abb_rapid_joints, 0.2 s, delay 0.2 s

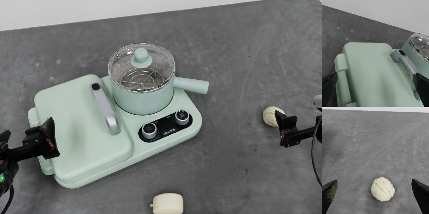R joints -17 31 14 -6 -23 -8, 268 -320 130, 90 9 -43, 10 -100 0, 92. L joints -18 37 22 -3 -2 -23, 281 219 182, 91 -24 -34, -11 -93 35, 92. Camera -41 33 620, 60 -11 -79, -18 -98 0
T_ROB_R: MoveAbsJ [-16.9,31.1,13.5,-5.5,-23.2,-8.2], vmax, fine, tool0;
T_ROB_R: g_MoveTo 91.7;
T_ROB_L: MoveAbsJ [-18.1,37.0,21.9,-3.3,-1.7,-22.8], vmax, fine, tool0;
T_ROB_L: g_MoveTo 92.2;

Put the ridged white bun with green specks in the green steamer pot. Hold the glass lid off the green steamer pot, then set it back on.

T_ROB_R: MoveAbsJ [-20.8,47.3,23.6,-12.5,-27.7,-18.7], vmax, fine, tool0;
T_ROB_L: MoveAbsJ [-25.9,55.8,38.6,-9.1,-4.0,-17.1], vmax, fine, tool0;
